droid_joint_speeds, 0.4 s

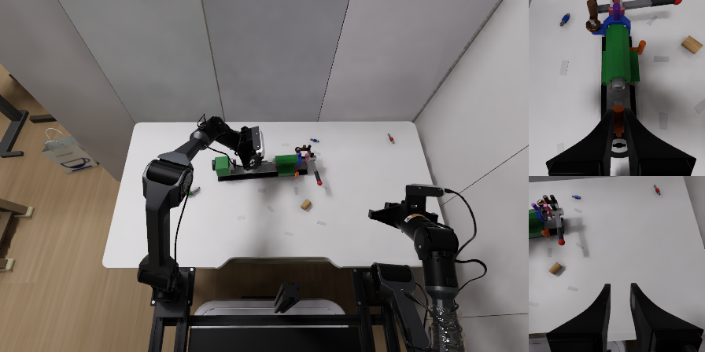R joints -4 31 -35 1 58 -1, 170 -315 255, 64 -2 -77, -5 -100 -2, 19. L joints -17 125 -90 -47 53 95, 416 45 116, 5 -63 -78, -100 -9 1, 10. Camera -126 32 1012, 46 0 -89, 0 -100 0

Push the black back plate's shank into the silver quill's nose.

[0.00, 0.00, 0.00, 0.00, 0.00, 0.00, 0.81, 0.01, 0.00, 0.01, -0.02, -0.01, 0.01, 1.00]
